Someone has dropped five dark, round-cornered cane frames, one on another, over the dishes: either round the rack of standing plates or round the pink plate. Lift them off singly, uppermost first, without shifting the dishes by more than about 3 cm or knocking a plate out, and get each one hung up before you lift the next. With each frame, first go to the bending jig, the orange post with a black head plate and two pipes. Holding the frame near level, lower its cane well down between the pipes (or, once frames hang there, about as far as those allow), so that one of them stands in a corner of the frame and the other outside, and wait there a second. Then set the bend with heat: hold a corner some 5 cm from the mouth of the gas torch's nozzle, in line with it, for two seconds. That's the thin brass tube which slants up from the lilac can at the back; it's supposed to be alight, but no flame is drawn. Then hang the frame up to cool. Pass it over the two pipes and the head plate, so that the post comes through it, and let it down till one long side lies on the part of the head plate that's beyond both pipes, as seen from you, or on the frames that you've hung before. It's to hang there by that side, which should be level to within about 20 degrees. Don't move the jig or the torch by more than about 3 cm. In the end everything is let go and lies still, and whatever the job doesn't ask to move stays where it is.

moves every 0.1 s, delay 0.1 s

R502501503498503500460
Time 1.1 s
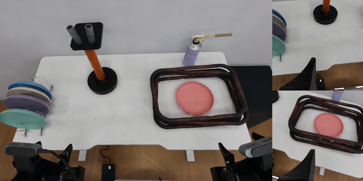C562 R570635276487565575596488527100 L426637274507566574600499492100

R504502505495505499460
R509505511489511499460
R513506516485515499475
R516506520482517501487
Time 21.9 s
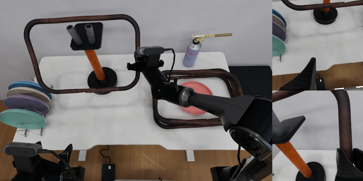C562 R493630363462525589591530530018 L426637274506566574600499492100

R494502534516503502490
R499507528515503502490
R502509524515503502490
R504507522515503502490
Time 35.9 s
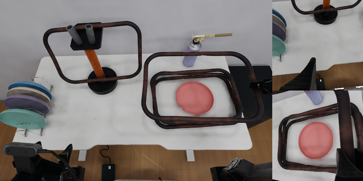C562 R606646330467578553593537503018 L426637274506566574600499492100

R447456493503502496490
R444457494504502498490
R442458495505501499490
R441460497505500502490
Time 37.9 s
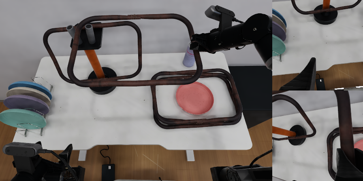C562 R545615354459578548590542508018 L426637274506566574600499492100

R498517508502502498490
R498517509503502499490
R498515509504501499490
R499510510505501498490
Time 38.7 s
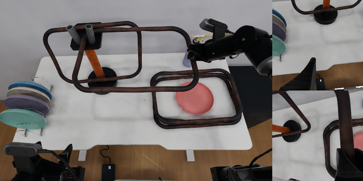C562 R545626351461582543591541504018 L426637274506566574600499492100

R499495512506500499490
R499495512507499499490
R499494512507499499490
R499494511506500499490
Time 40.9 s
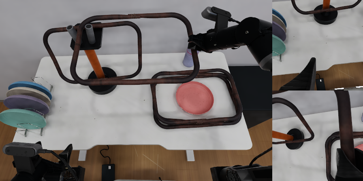C562 R544616357461576552591540509018 L426637274506566574600499492100

R501474491504500504490
R501480475504500503490
R501484463504499503490
R503492451502499502490
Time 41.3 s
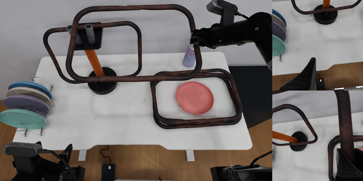C562 R545609354460573556590541512018 L426637274506566574600499492100

R504499446502499501490
R516507457502500500490
R526513470501501498490
R543520491501502497490
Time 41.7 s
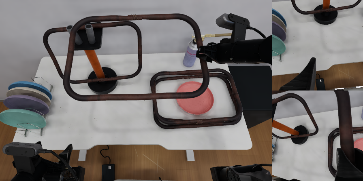C562 R548608339459572557590541513018 L426637274506566574600499492100

R555525504500503497490
R561528511
R561531513499500499490
R559535513
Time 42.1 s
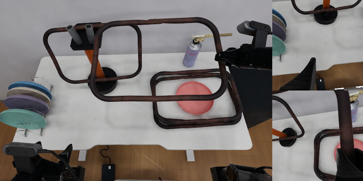C562 R566614341465572560593536511018 L426637274506566574600499492100

R558536512499497502490
R557536512501496504490
R556535512503496505490
R555533512506495506490
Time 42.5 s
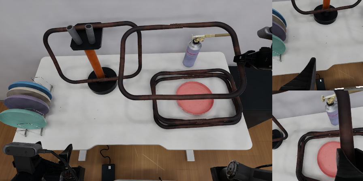C562 R589626347467572561593534511018 L426637274506566574600499492100

R555530513509494507490
R552528513512494507490
R549527514514494507490
R535526514512494508490
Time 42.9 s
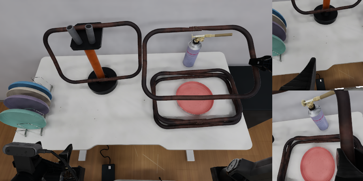C562 R610637352464565567592535516018 L426637274506566574600499492100

R521525514511494509490
R502522513507494509490
R490518512504494510490
R485510507502495509490
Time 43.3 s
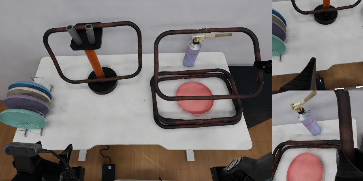C562 R620648358461558572591536521018 L426637274506566574600499492100

R484504504501496508490
R485500501501496507490
R487498499501496506490
R489497498501497506490
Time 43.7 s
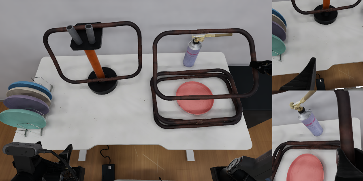C562 R619651360458557571590538522018 L426637274506566574600499492100

R490496497501497506490
R489496497501497506490
R489496497501497506490
R490497497501497506490
R492498497501498505490
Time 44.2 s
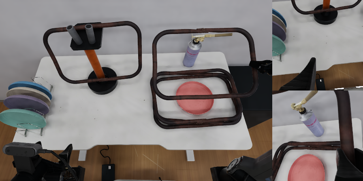C562 R618650360457555571589540523018 L426637274506566574600499492100

R495500497500499503490
R498502498
R500502498
R500502499
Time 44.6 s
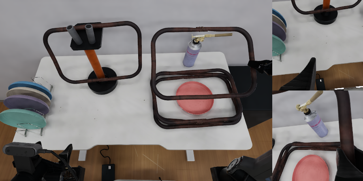C562 R616649360454553571587542525018 L426637274506566574600499492100

hold
hold
hold
hold
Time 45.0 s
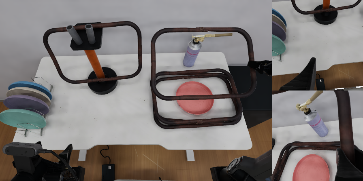C562 R616650360453553571587543525018 L426637274506566574600499492100

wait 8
R493496497
R486493494500500499490
R468484488501499497490
R453476484502498496490
R440470479502498495490
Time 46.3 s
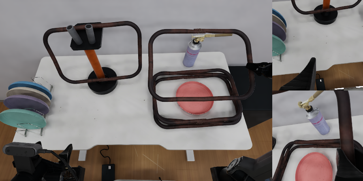C562 R611648356455555570587542523018 L426637274506566574600499492100

R434469476502498495490
R434469474502500495490
R435471473502501496490
R436473472503503496490
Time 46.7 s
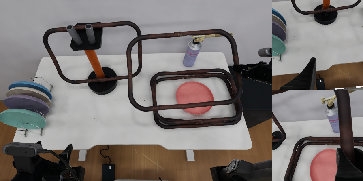C562 R590639347456556570589536527018 L426637274506566574600499492100

R436474471503504496490
R438477472505504496490
R440478473506505496490
R445482478507505496490
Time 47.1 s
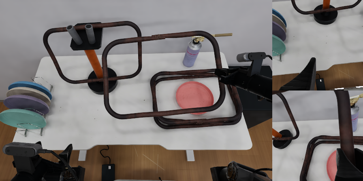C562 R567631337459555573591531527018 L426637274506566574600499492100

R449484484509505497490
R453485497511505498490
R454483508513505499490
R453481519516506501490
